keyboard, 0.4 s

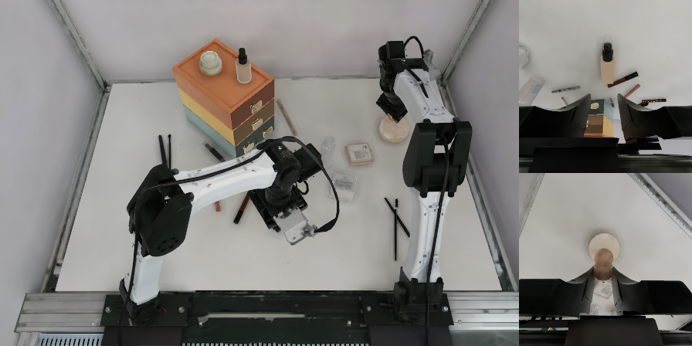R 359 842 686, 46 82 33, 59 0 -81, 31. L 0 850 428, -2 100 7, -86 2 -50, 55. Camera 949, -3 86 51, 100 3 0

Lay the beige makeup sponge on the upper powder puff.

R> x1 L> x1
